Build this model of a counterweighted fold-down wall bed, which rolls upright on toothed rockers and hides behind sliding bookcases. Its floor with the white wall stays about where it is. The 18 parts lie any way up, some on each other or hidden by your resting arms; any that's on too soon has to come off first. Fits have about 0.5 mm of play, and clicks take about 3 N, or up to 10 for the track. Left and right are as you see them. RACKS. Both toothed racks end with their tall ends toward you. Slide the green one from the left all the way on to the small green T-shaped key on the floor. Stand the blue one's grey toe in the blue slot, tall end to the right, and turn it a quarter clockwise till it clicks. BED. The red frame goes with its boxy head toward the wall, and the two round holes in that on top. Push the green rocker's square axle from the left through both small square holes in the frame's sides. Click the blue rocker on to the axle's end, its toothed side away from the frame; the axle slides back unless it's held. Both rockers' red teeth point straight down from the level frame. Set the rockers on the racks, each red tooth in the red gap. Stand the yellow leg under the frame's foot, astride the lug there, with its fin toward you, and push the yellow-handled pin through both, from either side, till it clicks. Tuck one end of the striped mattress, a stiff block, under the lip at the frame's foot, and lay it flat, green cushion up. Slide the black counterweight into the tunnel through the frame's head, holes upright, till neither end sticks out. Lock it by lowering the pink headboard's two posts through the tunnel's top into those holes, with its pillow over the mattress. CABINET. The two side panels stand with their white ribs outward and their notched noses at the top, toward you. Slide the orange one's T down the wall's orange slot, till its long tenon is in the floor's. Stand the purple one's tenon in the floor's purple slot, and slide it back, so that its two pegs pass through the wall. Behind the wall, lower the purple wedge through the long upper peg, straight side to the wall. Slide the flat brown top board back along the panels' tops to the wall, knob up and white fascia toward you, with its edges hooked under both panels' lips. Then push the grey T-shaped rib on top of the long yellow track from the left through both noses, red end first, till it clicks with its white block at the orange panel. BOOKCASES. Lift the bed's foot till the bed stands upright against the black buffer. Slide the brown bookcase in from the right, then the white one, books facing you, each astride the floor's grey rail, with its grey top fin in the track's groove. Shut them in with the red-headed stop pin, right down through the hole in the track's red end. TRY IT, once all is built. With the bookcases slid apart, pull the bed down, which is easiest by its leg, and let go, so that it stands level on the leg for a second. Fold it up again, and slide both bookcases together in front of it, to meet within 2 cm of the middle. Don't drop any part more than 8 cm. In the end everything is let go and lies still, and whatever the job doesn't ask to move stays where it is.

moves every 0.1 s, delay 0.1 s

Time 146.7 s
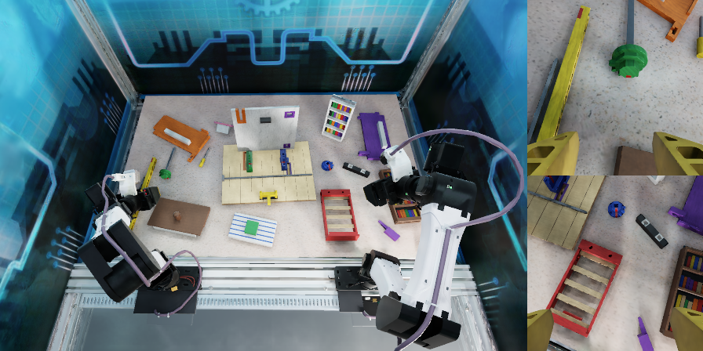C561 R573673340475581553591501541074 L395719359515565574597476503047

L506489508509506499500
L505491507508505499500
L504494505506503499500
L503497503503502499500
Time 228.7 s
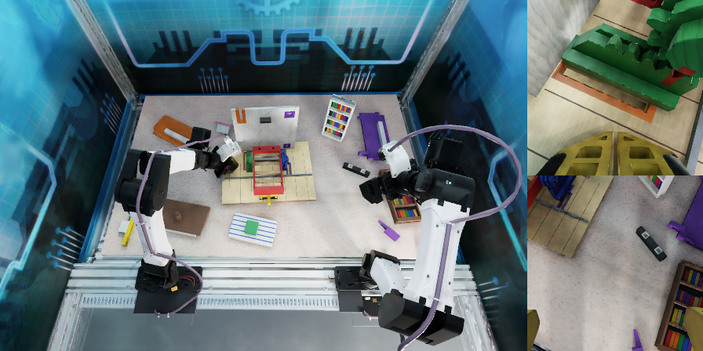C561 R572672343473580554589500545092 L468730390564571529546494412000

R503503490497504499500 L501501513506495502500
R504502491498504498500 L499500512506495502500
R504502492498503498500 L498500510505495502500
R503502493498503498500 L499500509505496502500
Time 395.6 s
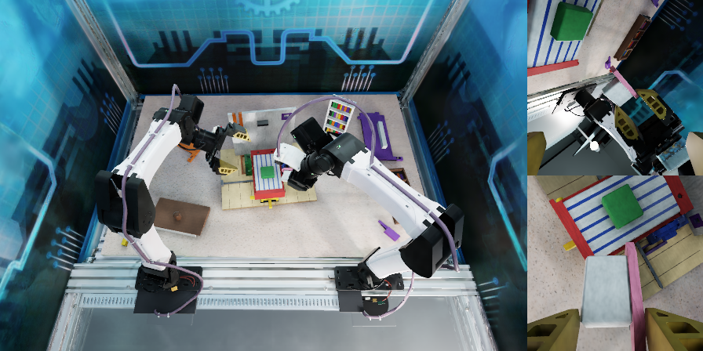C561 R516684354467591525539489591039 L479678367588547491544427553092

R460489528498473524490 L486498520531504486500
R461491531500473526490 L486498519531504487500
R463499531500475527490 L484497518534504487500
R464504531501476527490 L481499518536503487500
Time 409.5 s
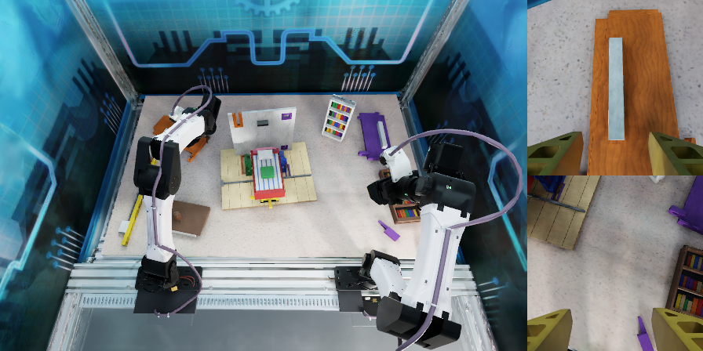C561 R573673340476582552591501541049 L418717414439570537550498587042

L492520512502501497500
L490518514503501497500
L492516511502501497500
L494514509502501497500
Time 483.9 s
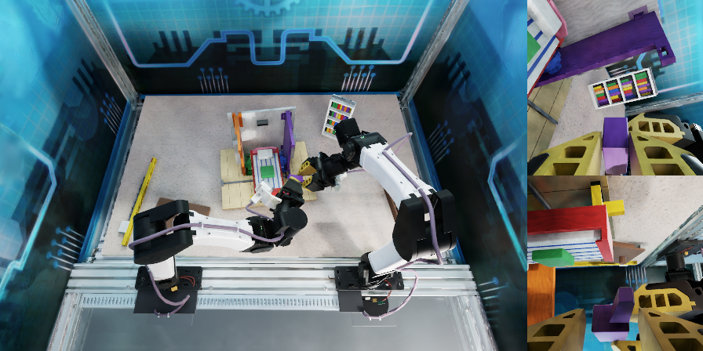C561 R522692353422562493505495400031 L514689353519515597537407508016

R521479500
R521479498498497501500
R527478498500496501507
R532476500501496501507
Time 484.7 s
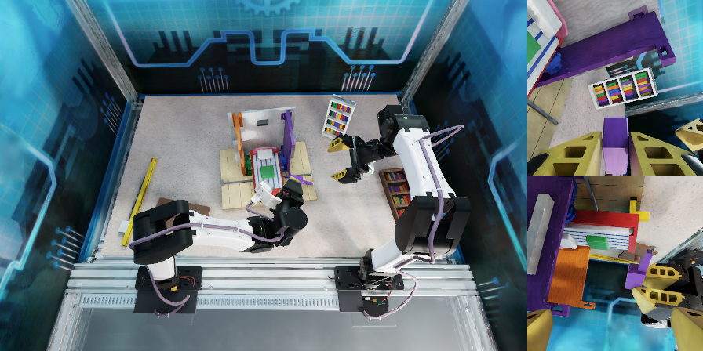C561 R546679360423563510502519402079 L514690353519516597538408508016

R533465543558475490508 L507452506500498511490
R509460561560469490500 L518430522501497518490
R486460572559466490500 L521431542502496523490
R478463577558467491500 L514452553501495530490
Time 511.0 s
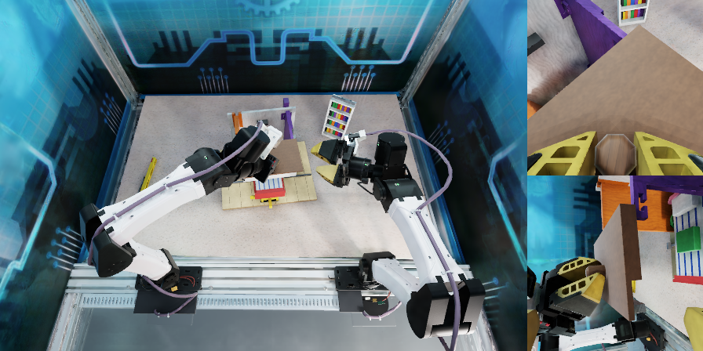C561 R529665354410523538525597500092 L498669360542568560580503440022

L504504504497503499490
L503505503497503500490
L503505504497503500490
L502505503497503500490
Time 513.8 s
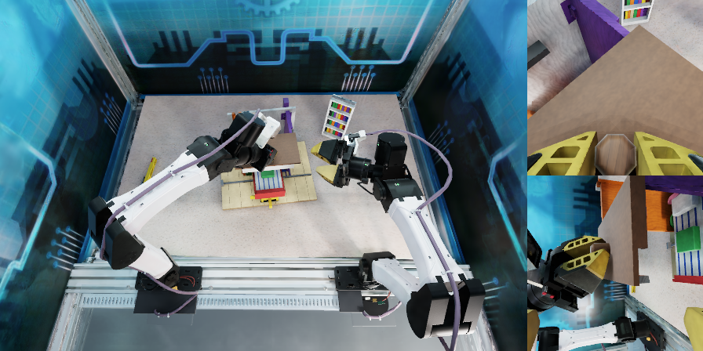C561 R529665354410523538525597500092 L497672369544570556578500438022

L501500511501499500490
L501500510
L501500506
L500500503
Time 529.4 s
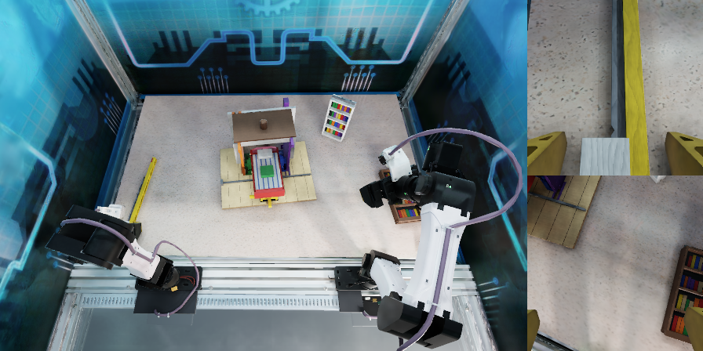C561 R572673340476582552591501542092 L377733336508570571599499489064

hold
L499502499
L499502499
L499502499
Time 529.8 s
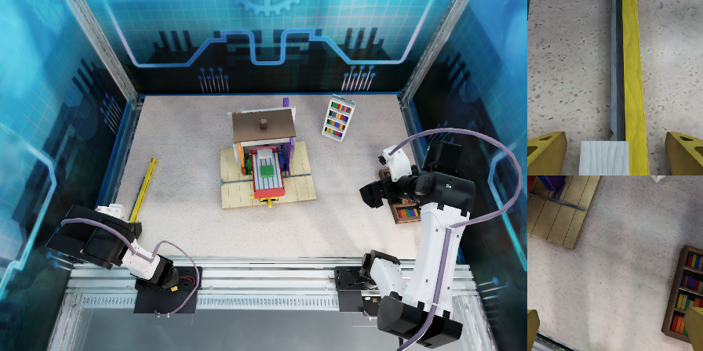C561 R572673340476582552591501542092 L377733336509569571599499489064

hold
hold
L500501499499500500460
L500501499499500500460
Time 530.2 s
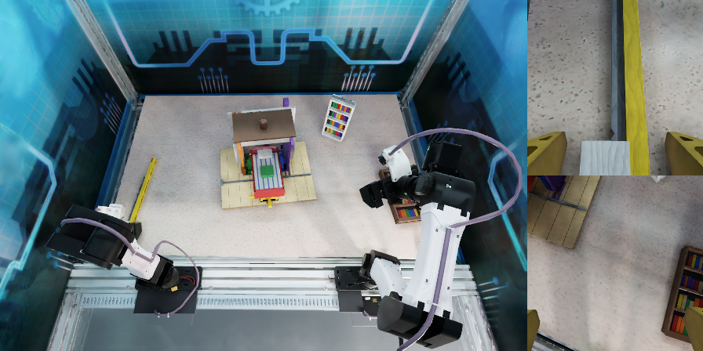C561 R572673340476582552591501542092 L376733336508570571599500489055

L501501499499500500460
L501500499500500500462
L501500499500500500462
L501500499500500500462
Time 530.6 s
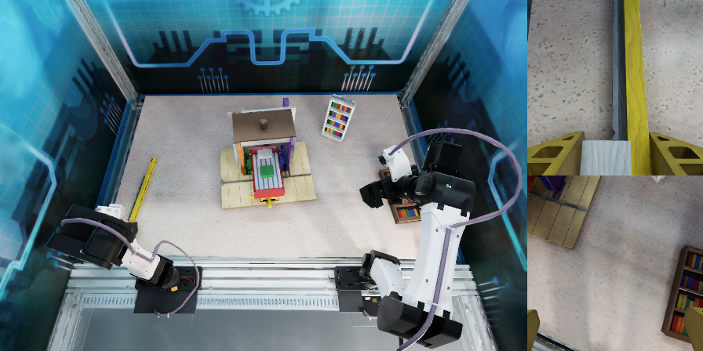C561 R572673340476582552591501542092 L376733336508570571599500489038

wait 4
L502493499500500498490
L503485499500499497490
L501473501502498498490
L497462504506496500490
L491459509512494503490
L490461512516492504490
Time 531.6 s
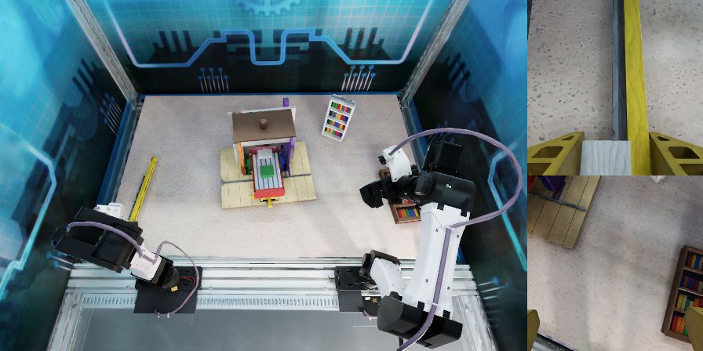C561 R572673340476582552591501542092 L378729335507570571600500491038

L494465512520493503490
L498468512522494503490
L499467513524498507490
L499463514524501511490
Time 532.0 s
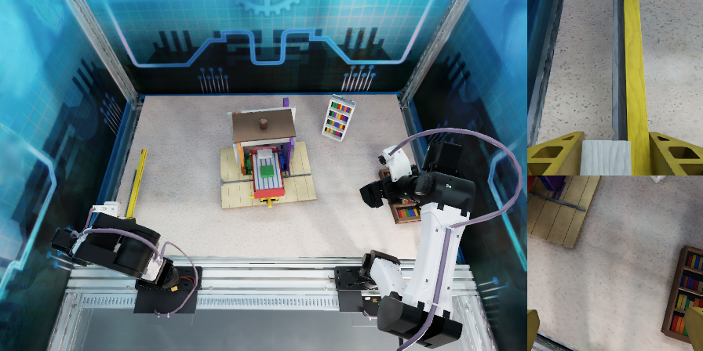C561 R572673340476582552591501542092 L378723336500563578600502499038

L501460515524506517490
L505459515524510521490
L509460514522514526490
L513462513520518530490
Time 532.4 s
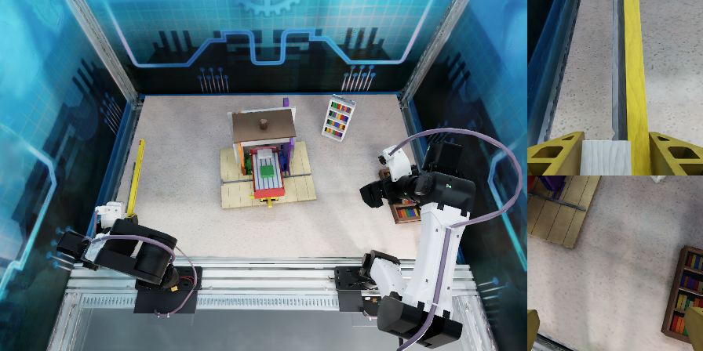C561 R572673340476582552591501542092 L380718338496550587599513497038

R501499501501499499500 L517460513520522538490
R502498502502498498500 L523459513521526543490
R496499511506490494500 L530459512522528548490
R489499520509482491500 L534459511523530551490
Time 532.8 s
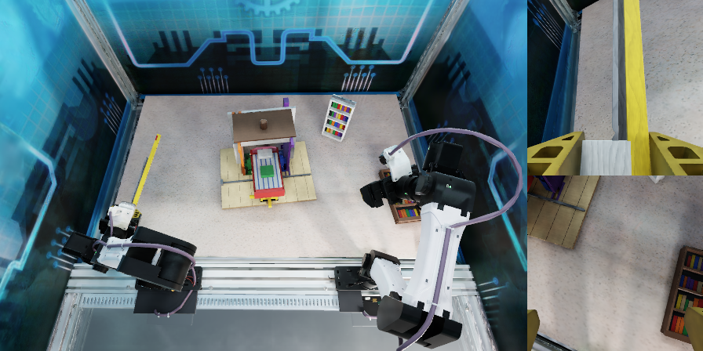C561 R573673340476582552591500541092 L385711340497537593589544485038

R474497538519466482500 L542459509527533557490
R462494552528453474500 L548459507529536562490
R449493560537448468500 L559464513529541553490
R442492564543450466500 L567467519526545542490
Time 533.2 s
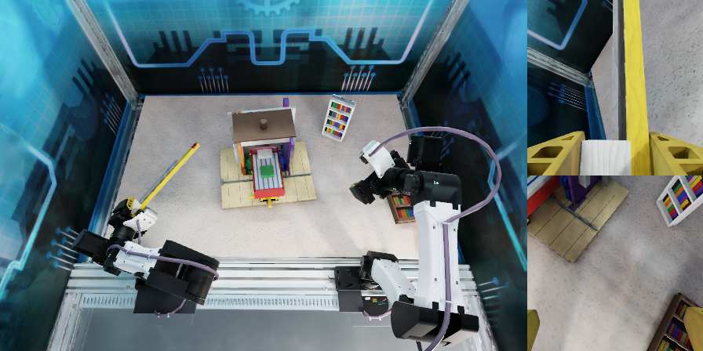C561 R562673349467576556570480569092 L398703343511521597549584476038

R432493554546456470500 L576473520521549527490
R426490544547462475500 L578476517517548518490
R430486529545470482500 L566476513515541512490
R435483521541476488500 L552473512516533509490
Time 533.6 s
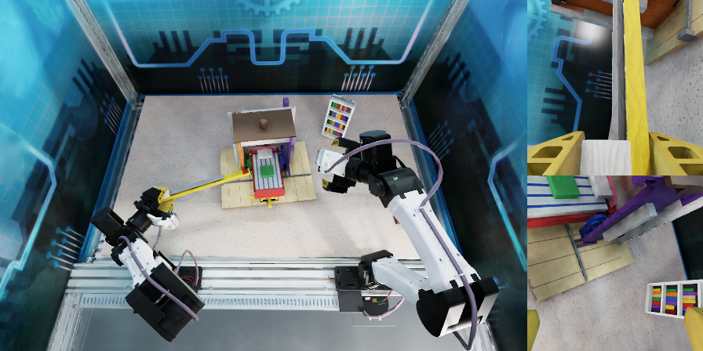C561 R538678360453565559519442579092 L424699349555514582514595474038

R443480512537482493500 L520466520519517509490
R446479506534484496500 L496460529521506508490
R446480496533485498500 L478455533522497508490
R445480489533485500500 L470452534523493509490
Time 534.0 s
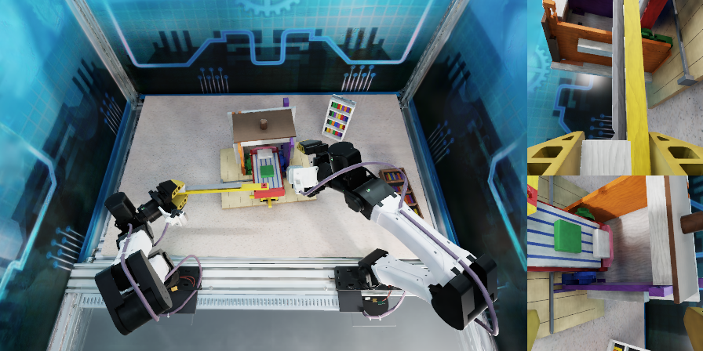C561 R517678359440550562495420560092 L432697353570511571507597478038

R446479479532486502500 L471454528522492509490
R448477474531487505500 L473459523520493508490
R461478478525490506500 L481468515516495506490
R473481484520494506500 L488473510513497505490
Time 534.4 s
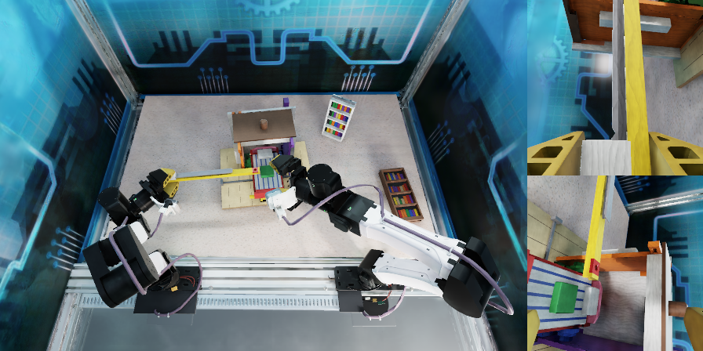C561 R499678348426536557484409537092 L426691360566504575505599490038

R487481497514499505500 L492476507511498505490
R494484503510502504500 L494480505509498505490
R497486506508503503500 L494483505507498504490
R498489505506503502500 L494485505506499503490
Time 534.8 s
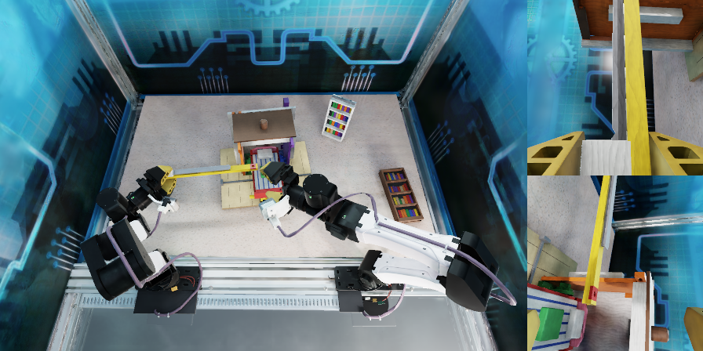C561 R495676344422528556486405528092 L425688361565501576503600496038

R499492504505503501500 L494486504505499503490
R499493504505503501500 L496490503504499502490
R499494503504502501500 L499495501
R500495503503502500500
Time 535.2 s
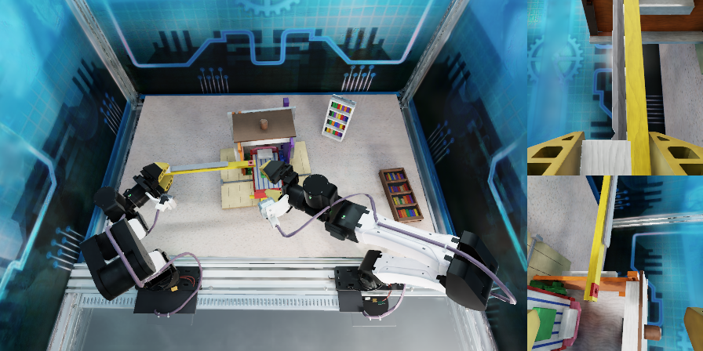C561 R494674345422525557487404525092 L423685362564499577501600500038

R500497502
hold
hold
R499498500
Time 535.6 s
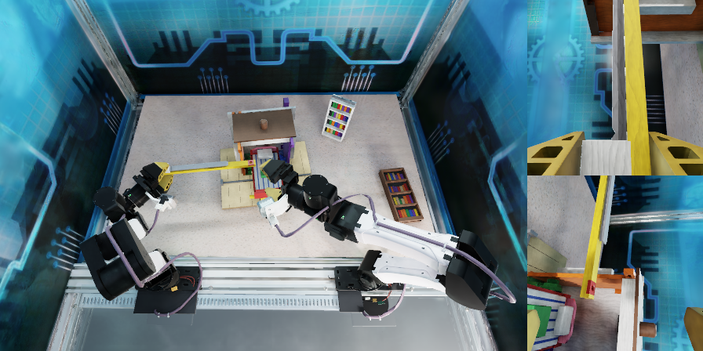C561 R494674346423524559487404523092 L423685362564499577501600501038

R499498499
R499498499
R499498500
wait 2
R500498500
R500498500 L501497508499499500490
R500498500 L503492515498498499490
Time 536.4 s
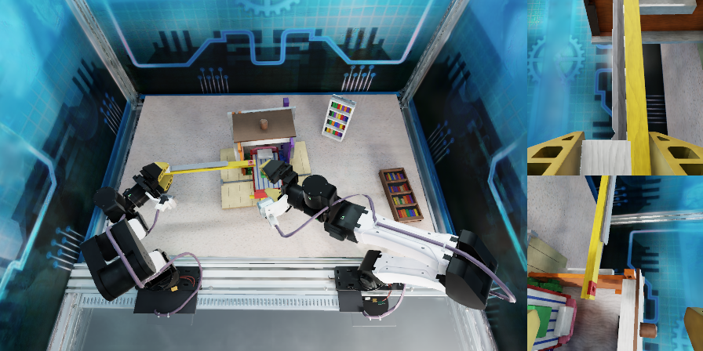C561 R494674345423525559487404523092 L423684362564499577500600501038

R500498500 L505488519
R500498500 L507488519
R500498500 L506491514498499499490
L505491510499500499490
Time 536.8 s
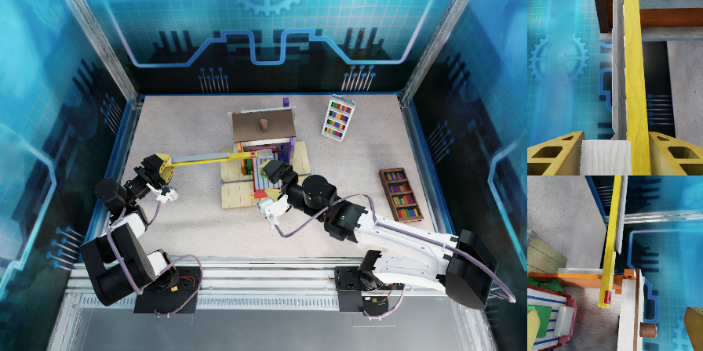C561 R494674345423525559487404523092 L425679367564498577500600502038

L502495506
L501498504
L501500502
L502501501
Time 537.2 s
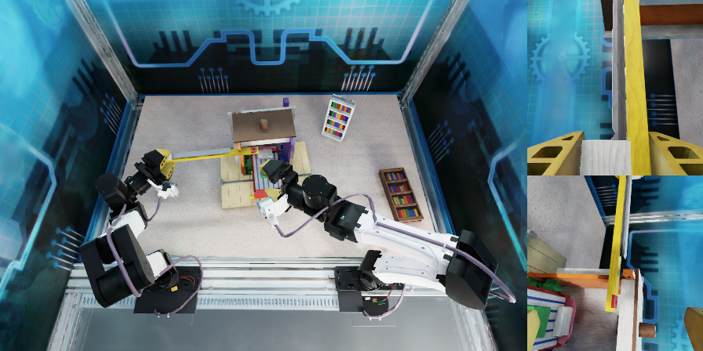C561 R494674345423524559487403523092 L426678369563498577500600502038

L502501501
L502500501
hold
hold
hold
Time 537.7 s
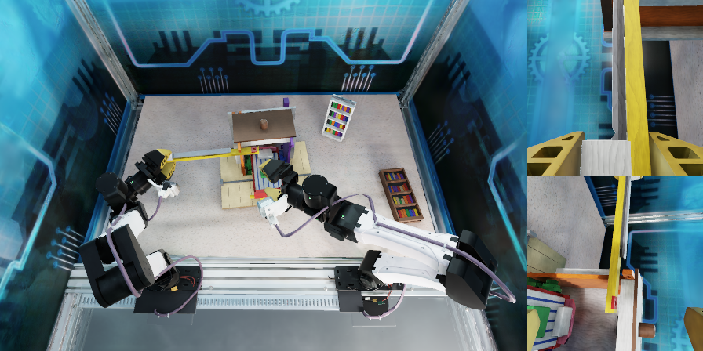C561 R494674345423524559487403523092 L426678369564499577501600501038

hold
hold
L502497501500500502490
L505495502
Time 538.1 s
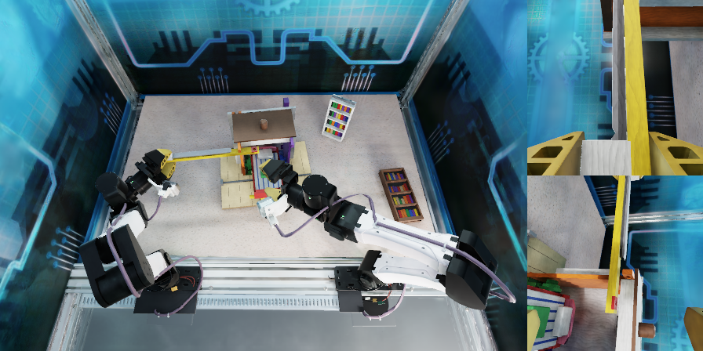C561 R494674345423524559487403523092 L426678369564499577501600500038

L507493502500500503490
L507494502500500503490
L506497502
L506498502501500502490
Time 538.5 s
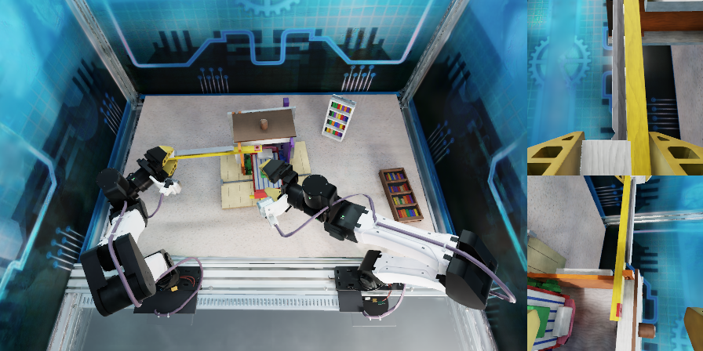C561 R494674345423524559487403523092 L429675369564500576500600500038

L504499501
L501498501
hold
hold
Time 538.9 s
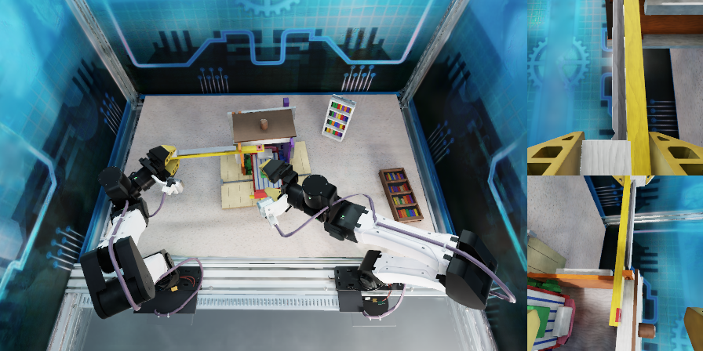C561 R494674345423524559487403523092 L430675370565500576500600500038

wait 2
L502499501
L504499502502498501490
L507500502
L508500502
L507500501
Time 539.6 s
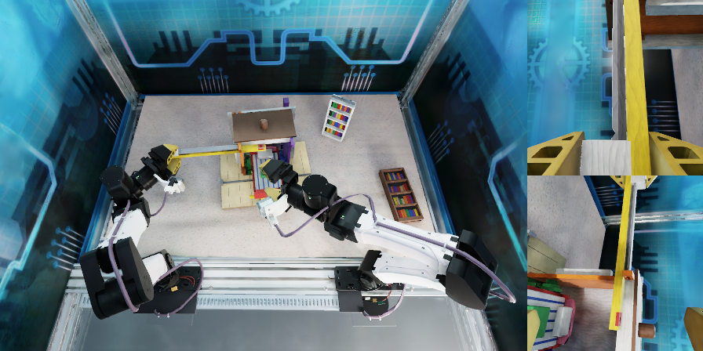C561 R494674345423524559487403523092 L432675371564500577499600500038

L507501499501500501490
L507501498
L508502498
L506502498
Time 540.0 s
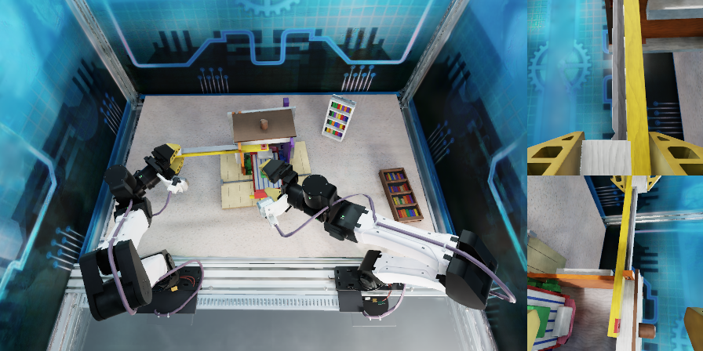C561 R494674345423524559487403523092 L434674371565500576498600502038

L504503498
L502503497
L502503497
L501503498
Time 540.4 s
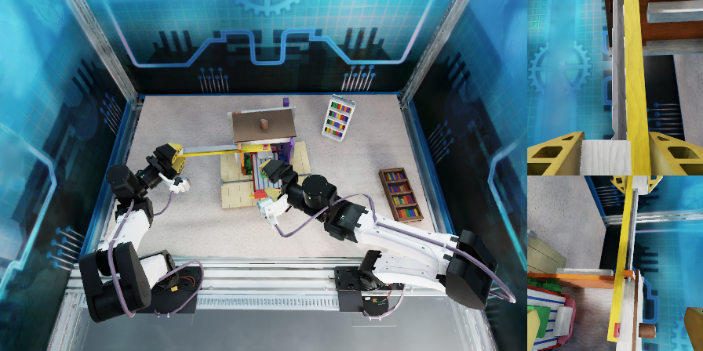C561 R494674345423524559487404523092 L435674371564500576497600502038

L501503498
L501503498
L501503498
L501503498
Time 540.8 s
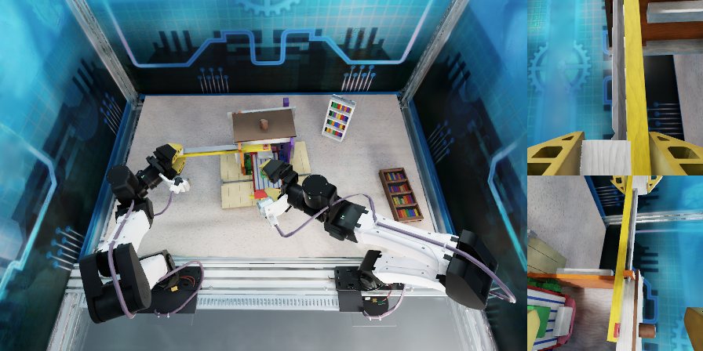C561 R494674345423524559487404523092 L435674371564500577498600502038

L501502499
L501502499
hold
hold
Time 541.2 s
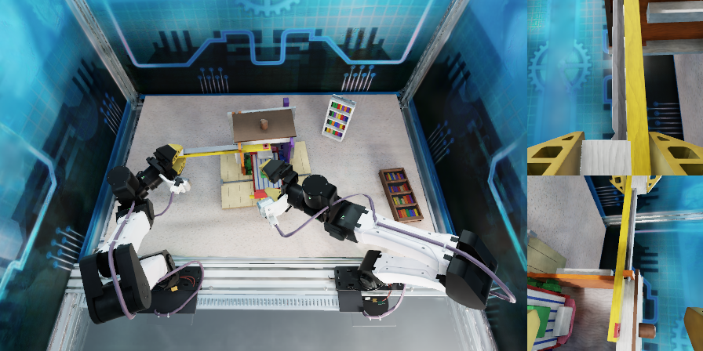C561 R494674345423524559487403523092 L435674370564500577498600502038

hold
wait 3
L505501501
L510502503499499500490
L515502504
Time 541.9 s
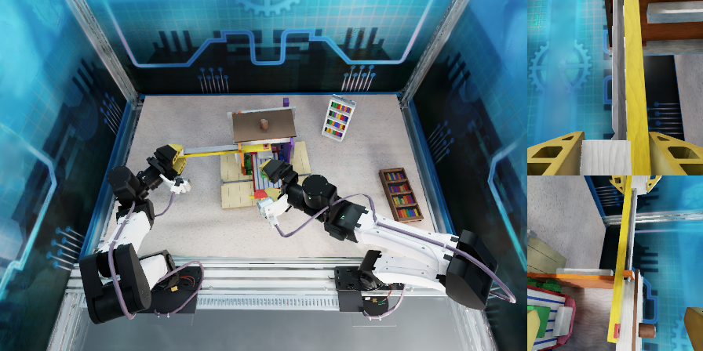C561 R494674345423524559487403523092 L436674371564500577498600502038

L516501504
L516501504499497499490
L516500504499497499490
L518500504499497499490
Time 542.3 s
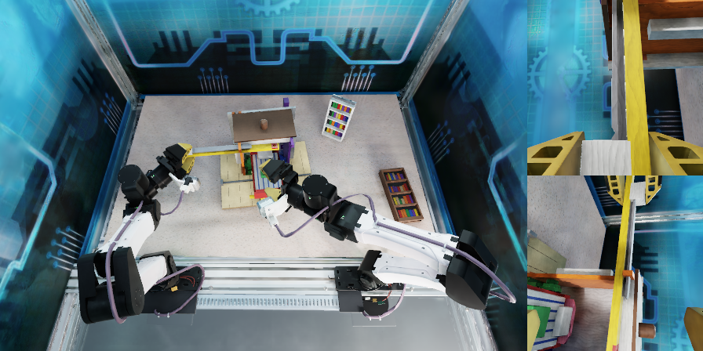C561 R494674345423524559487403523092 L442675371564500577498600502038

L519499505499497500490
L519498505
L519498505
L521498505
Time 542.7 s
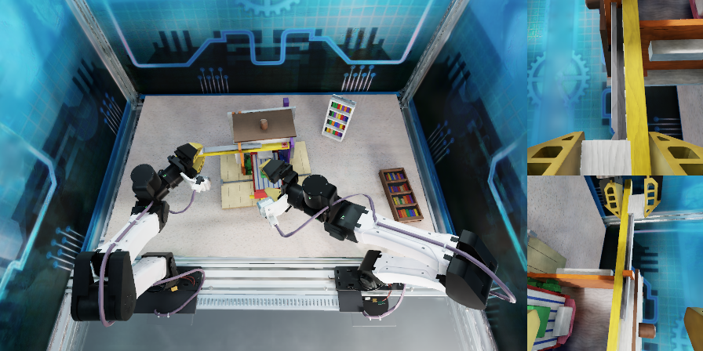C561 R494674345423524559487403523092 L450675372564500577498600501038

L522498506
L522498507
L522498507
L516498506
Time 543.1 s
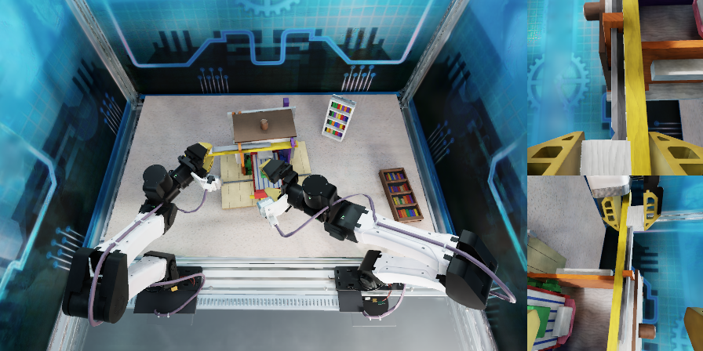C561 R494674345423524559487403523092 L457675372562500578499600501038

L515498506
L514498506
L516498506
L514498505500502500490
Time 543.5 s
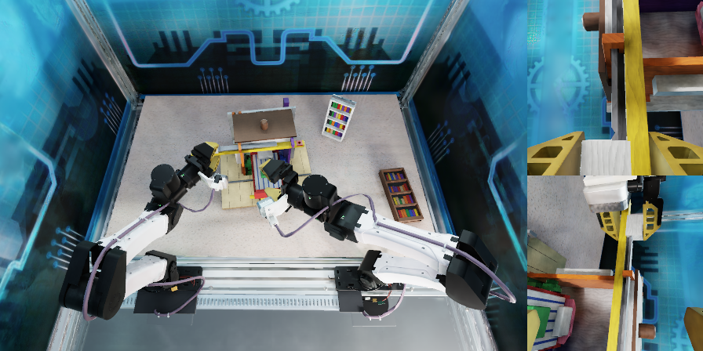C561 R494674345423524559487404523092 L461675373561500579499600501038

L512498504
L513498504
L514499503499503500490
L514499503499504500490
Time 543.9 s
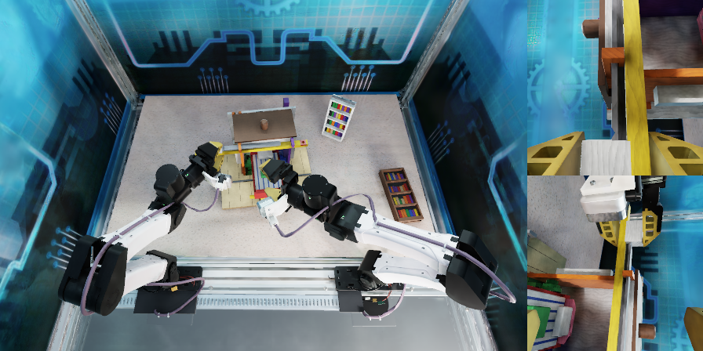C561 R494674345423524559487404523092 L463675373561499579499600502038

L512499503499504500490
L510499502499503501490
L508499502499503501490
L507499502499503501490
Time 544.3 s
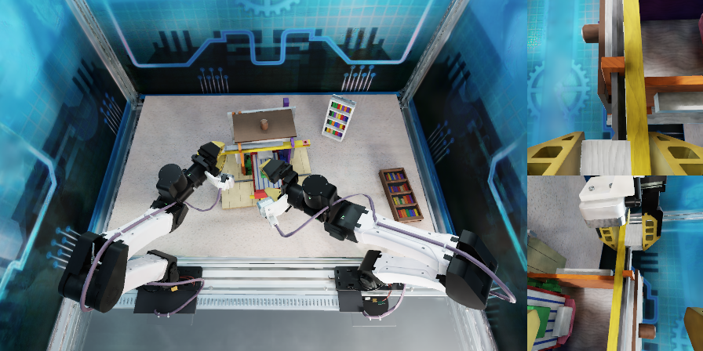C561 R494674345423524559487404523092 L465675373562499579499600502038

L507499502499503501490
L507499502499503501490
L506499502499503501490
L504499501
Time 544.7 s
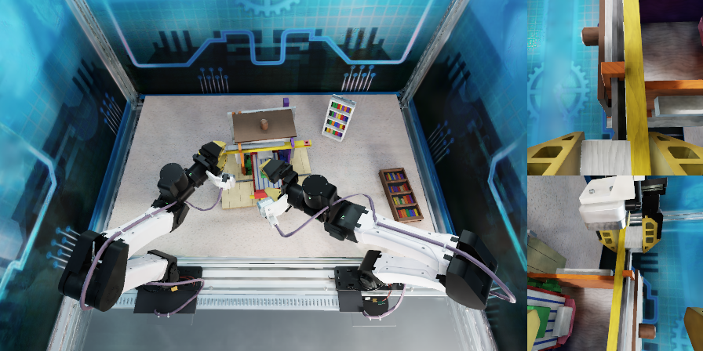C561 R494674345423524559487404523092 L466675374562500578499600502038

L502499500
hold
hold
hold
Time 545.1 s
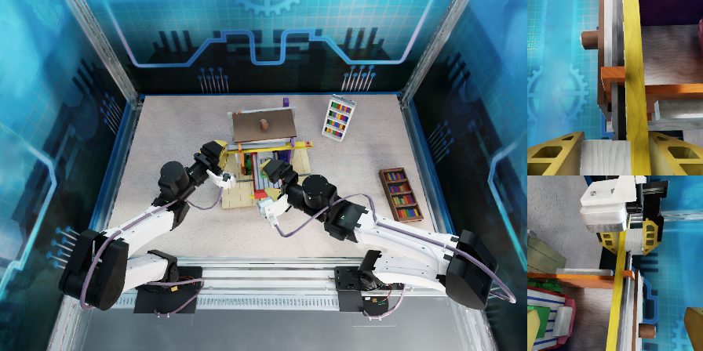C561 R494674345423524559487404523092 L467675374563501577498600501038

L502499501500499498490
L503498502500497497490
L505499501500498497490
L506500500500498497490
L505500500500498496490
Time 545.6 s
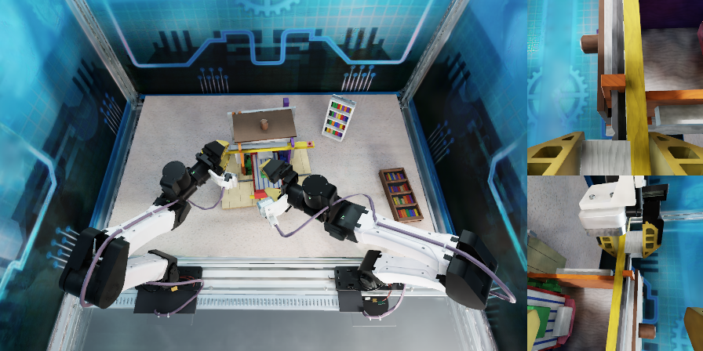C561 R494674345423524559487404523092 L468675374564500577498600501038

L503500500500498497490
L501500499500498497490
L500500499500498497490
L500500499500498497490
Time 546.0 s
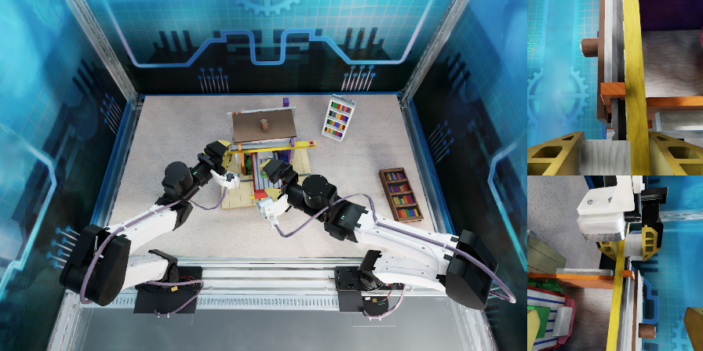C561 R494674345423524559487404523092 L469675374563500577499600501038

L499500499500499497490
hold
L498500499
L498500499
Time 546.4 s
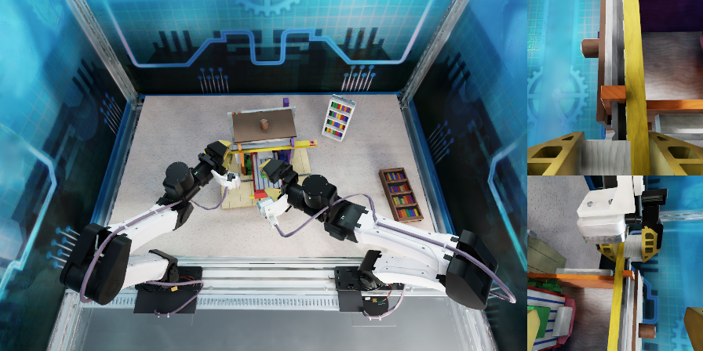C561 R494674345423524559487404523092 L470675374563499578500600501038

L498500499
hold
hold
hold
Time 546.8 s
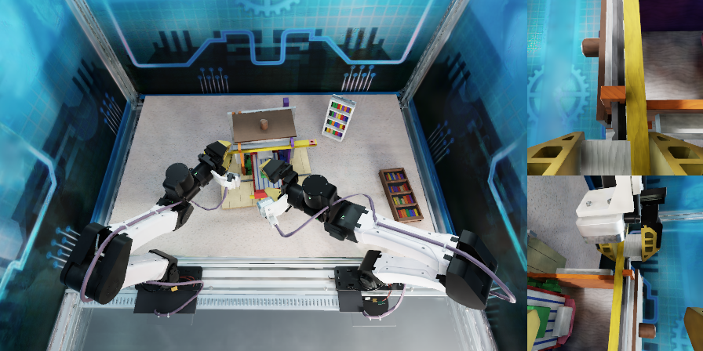C561 R494674345423524559487404523092 L469675374563498578501600501038

hold
L500499500499498500490
L500499501499497500490
L502499501500497500490
